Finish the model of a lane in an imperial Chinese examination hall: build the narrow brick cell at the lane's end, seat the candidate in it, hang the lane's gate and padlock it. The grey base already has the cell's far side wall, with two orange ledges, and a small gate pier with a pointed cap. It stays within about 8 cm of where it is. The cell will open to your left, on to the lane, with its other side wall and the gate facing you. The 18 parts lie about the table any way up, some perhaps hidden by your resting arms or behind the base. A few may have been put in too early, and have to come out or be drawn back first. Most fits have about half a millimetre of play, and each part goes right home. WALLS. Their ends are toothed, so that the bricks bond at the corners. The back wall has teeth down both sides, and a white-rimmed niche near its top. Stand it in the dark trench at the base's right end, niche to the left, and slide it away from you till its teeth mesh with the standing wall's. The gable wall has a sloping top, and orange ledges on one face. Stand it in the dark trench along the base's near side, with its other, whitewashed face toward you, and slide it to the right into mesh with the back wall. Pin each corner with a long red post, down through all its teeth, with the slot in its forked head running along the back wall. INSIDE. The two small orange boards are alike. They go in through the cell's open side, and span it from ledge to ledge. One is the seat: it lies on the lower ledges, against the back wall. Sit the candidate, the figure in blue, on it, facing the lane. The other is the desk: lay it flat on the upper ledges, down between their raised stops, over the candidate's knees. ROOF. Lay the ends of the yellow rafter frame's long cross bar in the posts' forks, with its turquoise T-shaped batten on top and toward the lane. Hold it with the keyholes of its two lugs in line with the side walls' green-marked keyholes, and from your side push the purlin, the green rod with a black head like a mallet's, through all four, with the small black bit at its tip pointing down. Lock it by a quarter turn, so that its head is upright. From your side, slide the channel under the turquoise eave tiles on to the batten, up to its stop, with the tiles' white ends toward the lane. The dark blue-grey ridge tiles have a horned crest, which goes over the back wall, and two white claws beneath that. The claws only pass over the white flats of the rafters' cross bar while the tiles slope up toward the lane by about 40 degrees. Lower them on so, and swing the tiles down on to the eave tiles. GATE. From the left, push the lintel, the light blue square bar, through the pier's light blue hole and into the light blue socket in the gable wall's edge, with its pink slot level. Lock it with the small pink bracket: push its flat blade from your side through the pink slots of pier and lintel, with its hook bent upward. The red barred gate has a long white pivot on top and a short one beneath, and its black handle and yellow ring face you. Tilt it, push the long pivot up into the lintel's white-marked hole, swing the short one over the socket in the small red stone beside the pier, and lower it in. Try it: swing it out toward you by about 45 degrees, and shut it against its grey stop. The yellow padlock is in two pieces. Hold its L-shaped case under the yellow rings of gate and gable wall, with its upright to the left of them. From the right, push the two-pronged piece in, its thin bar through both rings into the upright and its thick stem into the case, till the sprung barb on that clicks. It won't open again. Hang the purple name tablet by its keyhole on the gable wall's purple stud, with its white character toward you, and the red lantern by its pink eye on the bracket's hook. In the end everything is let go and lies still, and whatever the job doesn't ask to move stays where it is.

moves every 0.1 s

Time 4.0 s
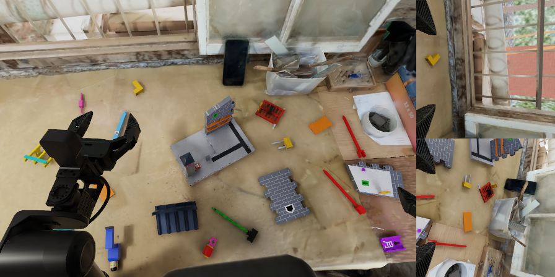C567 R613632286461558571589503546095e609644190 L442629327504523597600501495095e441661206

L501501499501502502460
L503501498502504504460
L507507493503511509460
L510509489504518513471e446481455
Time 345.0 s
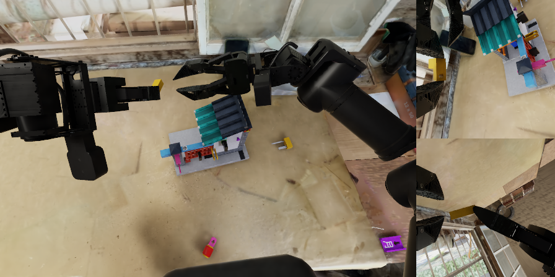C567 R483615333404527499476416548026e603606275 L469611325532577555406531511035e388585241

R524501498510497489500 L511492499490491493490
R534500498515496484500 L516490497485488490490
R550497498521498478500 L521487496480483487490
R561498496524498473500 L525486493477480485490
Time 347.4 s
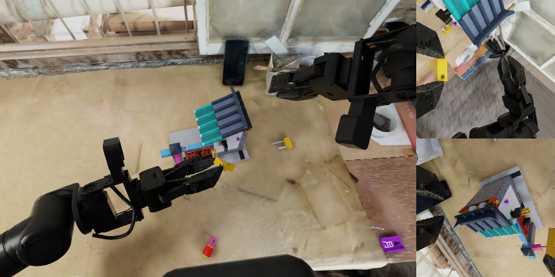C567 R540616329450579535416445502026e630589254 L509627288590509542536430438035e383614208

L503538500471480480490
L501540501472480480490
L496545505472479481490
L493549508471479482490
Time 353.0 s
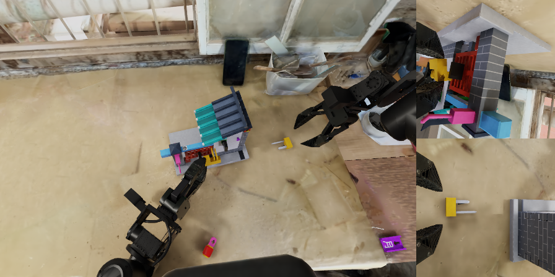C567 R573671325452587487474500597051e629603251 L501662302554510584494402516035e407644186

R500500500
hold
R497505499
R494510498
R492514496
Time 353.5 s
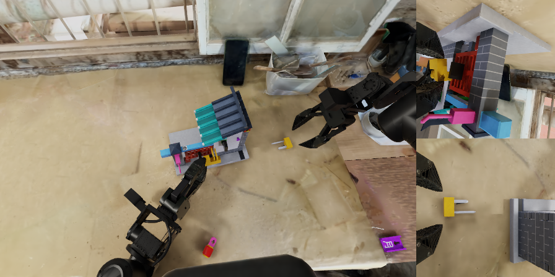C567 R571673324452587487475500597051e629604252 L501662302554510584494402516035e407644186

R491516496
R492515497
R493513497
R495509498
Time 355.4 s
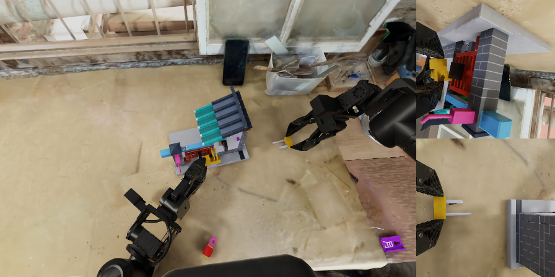C567 R567675322451586488475499597035e630603249 L501662302554510584494402516035e407644186

R490473496514502506490
R482475490522503509490
R479481477525501508490
R478486472526500506490
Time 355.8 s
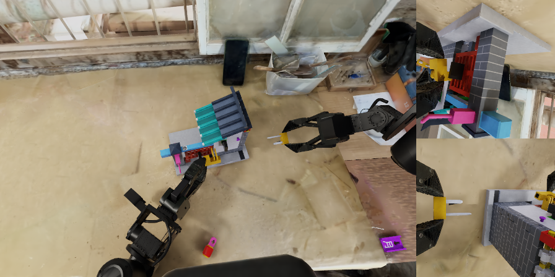C567 R559665320440578519481464591035e638593235 L501662302554510584494402516035e407644186

R473490469527499504490
R470493469528498502490
R463495470529497502490
R458497472531496503490
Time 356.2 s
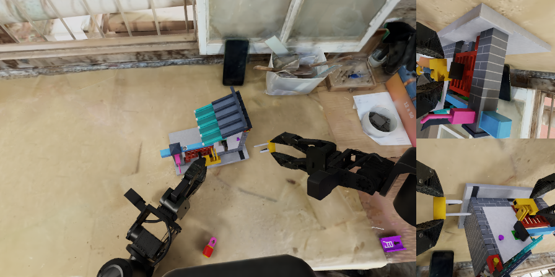C567 R546661312437559551482426564035e641585225 L501662302554510584494402516035e407644186

R452502477530496505490
R450506482527497506490
R453507488521498508490
R459507493516499509490
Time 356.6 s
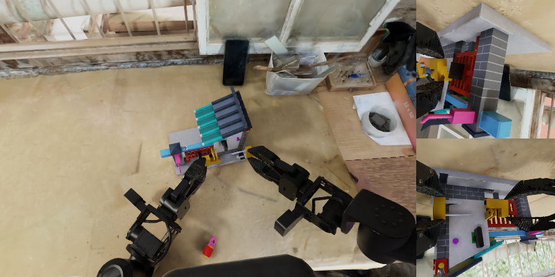C567 R530661308432530567488405530035e639598228 L501662302554510584494402516035e407644186

R474506499510500506490
R482505499506500504490e492530500
R491501500503500502490e496516497
R497503498
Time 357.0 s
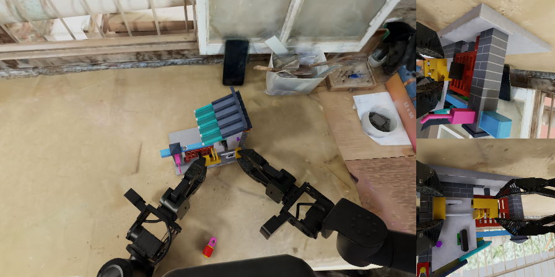C567 R524663308431521569493403522035e636608230 L501662302554510584494402516035e407644186

hold
hold
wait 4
R498499500
R497498499501499500490
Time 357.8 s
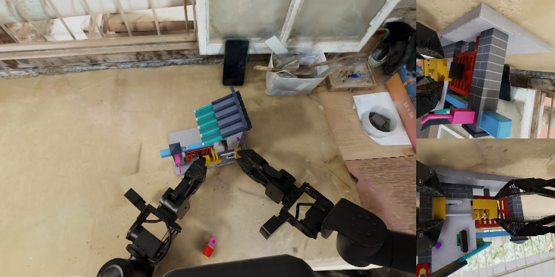C567 R523663308431521569493403522035e636609230 L501662302554510584494402516035e407644186

R496498499
R496500499
R496501499
R496501499
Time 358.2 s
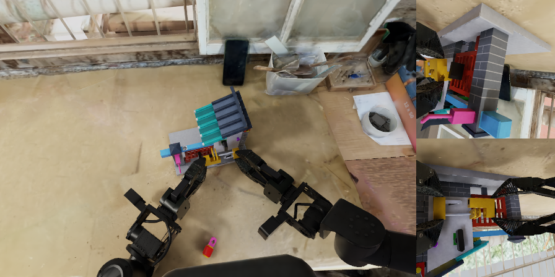C567 R522663308430520569493403522035e636610230 L501662302554510584494402516035e407644186

R496500499
R496500498
R496500499
R497501499
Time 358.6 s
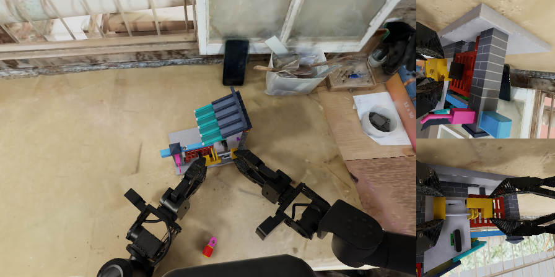C567 R521663307430521569493403522035e635611230 L501662302554510584494402516035e407644186

R496500498
R496500498
R496500498
R496499499
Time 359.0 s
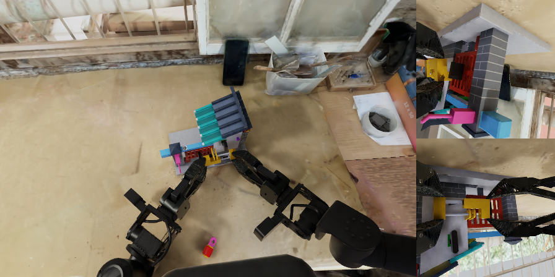C567 R520663307430521569492403522035e635612230 L501662302554510584494402516035e407644186

R496499499
R496499499
R496499499
R496499499
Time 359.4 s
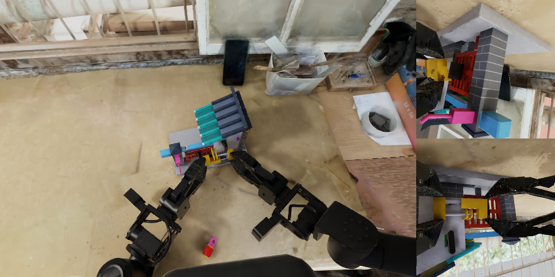C567 R518663307430521569492403522035e634613231 L501662302554510584494402516035e407644186

R497499499
R498499499
hold
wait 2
R497499499
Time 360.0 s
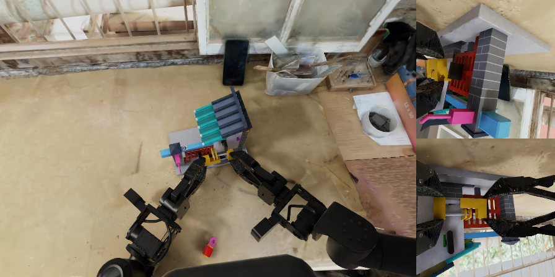C567 R518663306430521569492403522035e634614231 L501662302554511584494402516035e407644186

R495499499
R494500498
R496500499
R495500499
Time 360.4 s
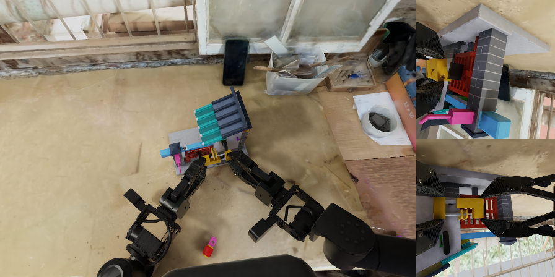C567 R516663306431521569492403522035e633615231 L501662302554511584494402517035e407644186

R493499498
R493499498
R493499498
R494500499
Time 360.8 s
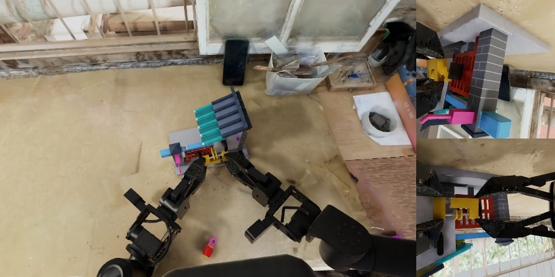C567 R514663305430521569492403522035e632617231 L501662302554511584494402517035e407644186

R494500499
R495500499
R496500499
R497500500
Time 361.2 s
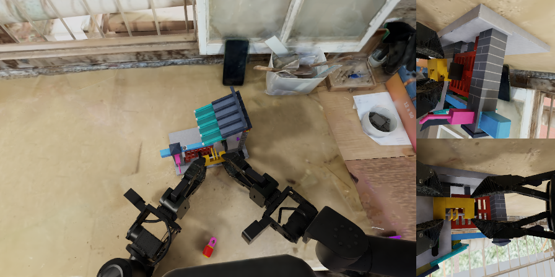C567 R512663305431521569492403522035e631619232 L501662302554511584494402517035e407644186

R498500500
hold
hold
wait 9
R498499499500500501514 L501500499501500500514
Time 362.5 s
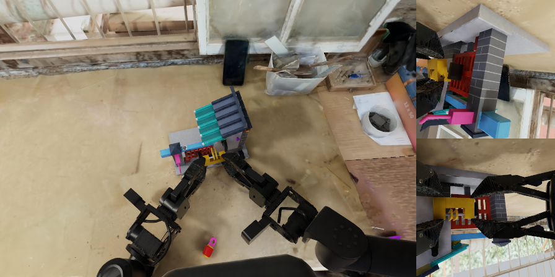C567 R512663305431521569493403522035e631619232 L501662302554510584494402516035e407644186

R498499499500500501506 L501500499501500500512
L500501500500500500510
L497503502
L497503502
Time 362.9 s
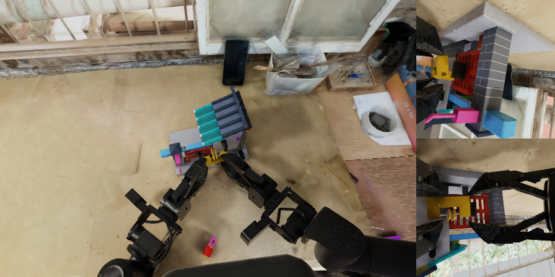C567 R512663305430520569493403522040e631620232 L502662301555510583493401516045e407644186

L497502502
L498501501
R503499499 L497500498
R506499496 L495499495
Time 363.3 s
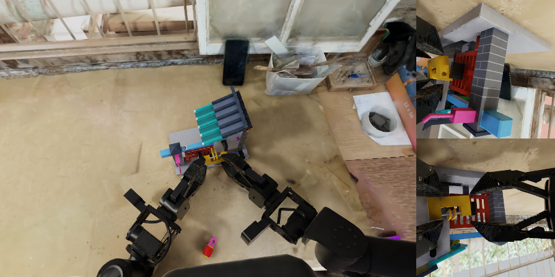C567 R512662304430520569494403521039e632619231 L501662301554510584494401516045e406643186

R508498493 L494498491
R510499491 L493498489
R512500488 L491498486
R514501485 L490498484
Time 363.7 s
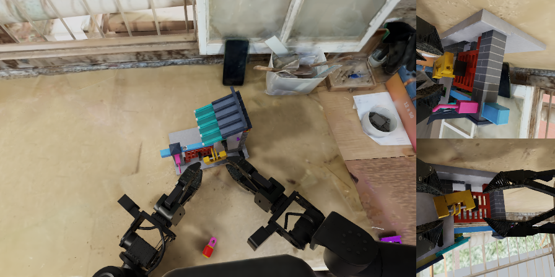C567 R516660301430518569494402520039e634615229 L498661297554509584494401515045e403639183

R512503487 L492499486
R509504490 L495500490
R505504494 L498500495
R502504497 L500501498
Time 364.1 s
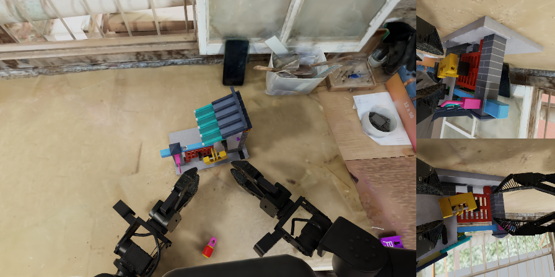C567 R518660298430519569494402521039e636611228 L496660294554510584494401516045e400636182

R501504498
R501504498
R501504498
R501504498
R501503499
R500502500
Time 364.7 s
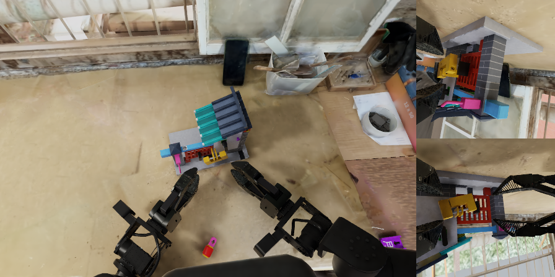C567 R519660298430520569494403521039e636611228 L496661294554510584494401516045e400636182

hold
hold
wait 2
R500496499501499501540
R501491498502497502540
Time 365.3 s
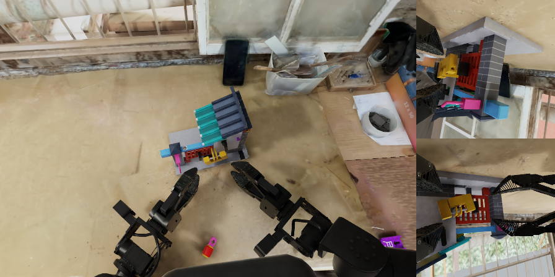C567 R518660297429519568494402521057e637609227 L496661293554510584494401516045e400636181

R501475498504493502533
R502461499507490501515
R500448501509485500505
R498444503509481500500
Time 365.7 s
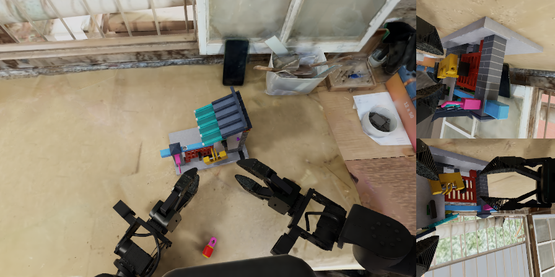C567 R517645294417513554494401514081e640597227 L496661293554510584494401516045e400636181

R497445511508479498500
R497451517507480495500
R495457519505481491500
R492461517503481488500
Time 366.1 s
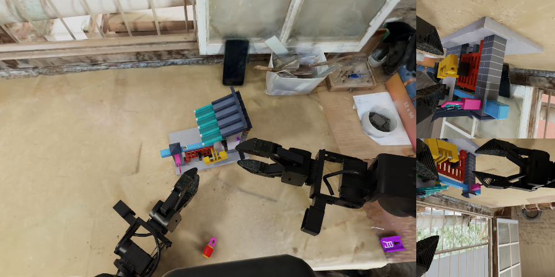C567 R514630297406521527480402508081e639591231 L496661293554510584494401516045e400636181

R492469514502485485500
R492476511502489483500
R491485504501491481500
R492489502501492479500e482520535
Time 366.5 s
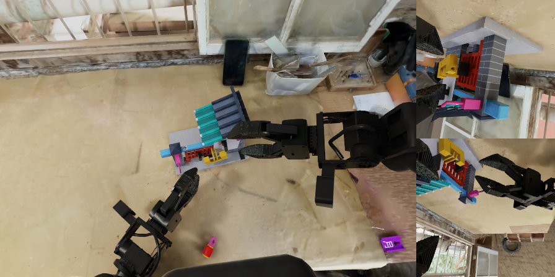C567 R513625300413548512452412504081e634597243 L496661293554510584494401516045e400636181

R492494499501493477500e478518538
R491497497502493477500
R491504495503493473500
R490508494504493470500
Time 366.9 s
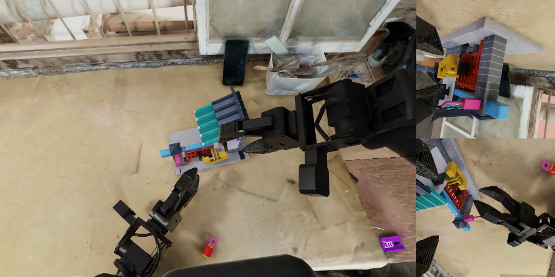C567 R513629299438578506421438498081e623602259 L496661293554510584494401516045e400636181

R489513492506492468500
R489519491508491466500
R489526494512491469500e449491542
R488530496515490472500
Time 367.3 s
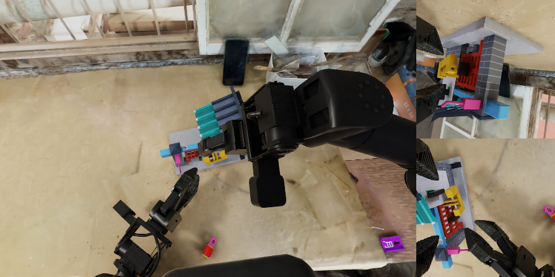C567 R511639298480597515403482484081e605599276 L496661293554510584494401516045e400636181

R492530498515491477500
R492528500515491483500
R495523502513494489500e483487510
R497519501510496492500e488483508
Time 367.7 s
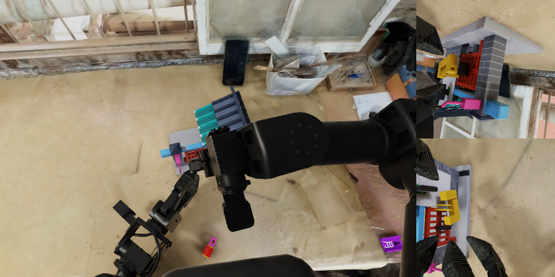C567 R509650299499594533404508475081e594598282 L496661293554510584494401516045e400636181

R500513504510497493500
R499512503509497495500
R499513502508497495500e491489505
R499514502508498496500e490485505
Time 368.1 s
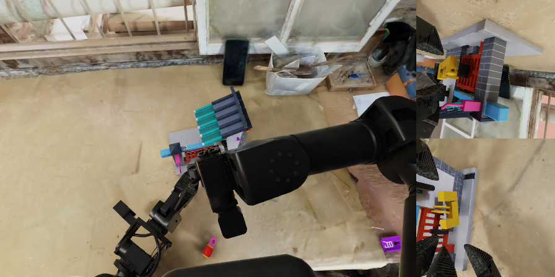C567 R509655301505589546405518474081e590595284 L496662293554511583494402516045e400636181

R499512503509498496500 L500497500
R499514500508497495500 L500496501
R499515497505498496500e487491505 L500495501
R499516494503498497500e488486505 L500494502
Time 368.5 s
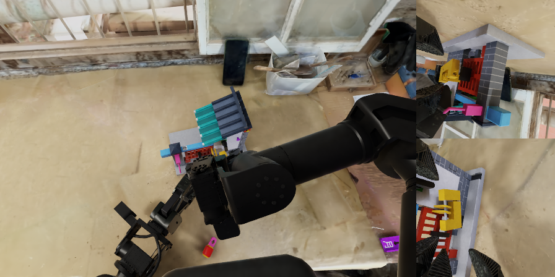C567 R508658304507582556406524477081e586592286 L497663292555512583494402518045e400635181

R501511493501497497500 L498494503
R502509491499497497500 L497494504
R503508490498498498500 L497494504
R503509490497498498500 L497494504
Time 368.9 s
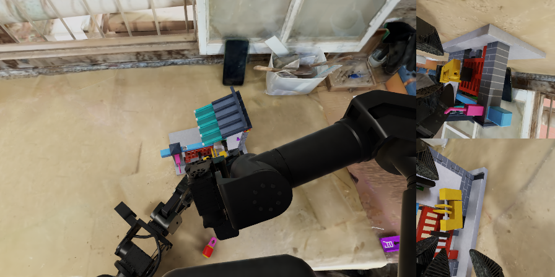C567 R507658305508581559406526477081e584589286 L497663292555512583494402518044e400635181

R503509490497498498500 L497494504
R503509490497498498500 L497494504
R503509490497498498500 L497494505
R503509490497498498500 L497494505
R503509490497498498500 L497494504
R503509490497498498500 L497494504
R503509490497498498500 L497494505
R503509490497498498500 L497494505
R503509490497498498500 L497494504
R503512492497498498500 L497494504
R503516494497498498500 L497494505
R504519496497498498500e497490501 L497494505
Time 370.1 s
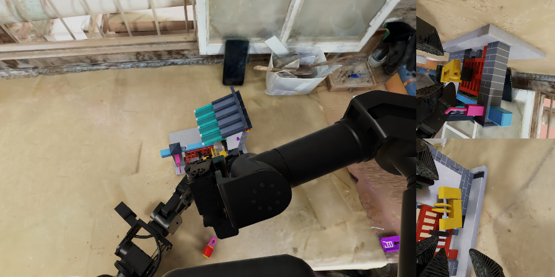C567 R507660305507581558406525476082e584589286 L497663292555512583494402518044e400635181

R506522497497498497500e496487501 L497494505
R507519498497498496500 L496492506
R507517497497499497500 L495492507502498500500
R506516496497499497500 L494491507502498500500
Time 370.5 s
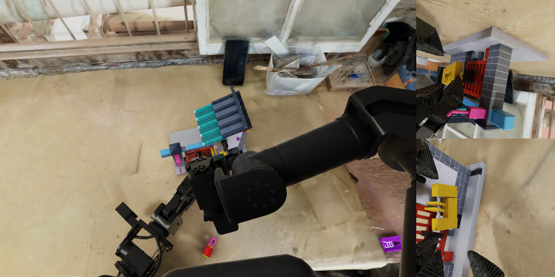C567 R507663307507581558406525476083e583585287 L498663291556513582494402519043e400635181

R506515495498499497500e496491501 L494491507503498500500
R506515495497499498460e496491501 L495492507503498500500
R507512494498499497460 L495491507503498500500
R509511494498499496460 L495491507503498500500
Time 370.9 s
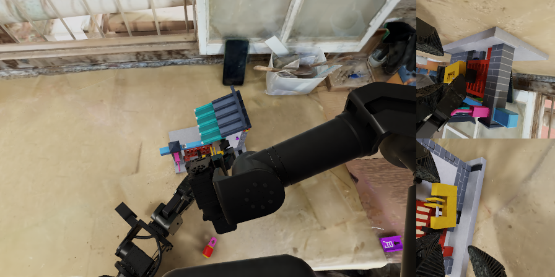C567 R505663308504581558406523475069e582583287 L498662292555512583494402518043e400635181

R514513494498500495470 L495493506
R500500500500500500477 L496497505
R500500500500500500477 L496498504
R500500499500500500477 L495497505
